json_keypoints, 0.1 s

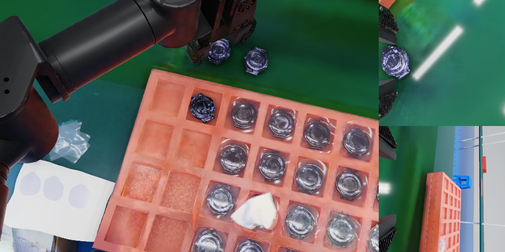R 477 -324 156, 92 28 -29, 28 -96 -3, 82. L 567 45 14, 0 0 -100, 66 -75 0, 56. Camera 205 19 813, 24 6 -97, 23 -97 0
{"right": {"points": [367.3, -357.0, 190.8, 463.0, -274.8, 157.7, 491.5, -373.1, 154.3]}, "left": {"points": [567.5, 45.2, 133.8, 592.4, 16.7, 13.8, 542.3, 74.0, 13.9]}}

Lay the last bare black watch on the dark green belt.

{"left": {"points": [567.2, 45.2, 143.0, 594.1, 14.6, 22.9, 540.2, 76.0, 23.0]}}
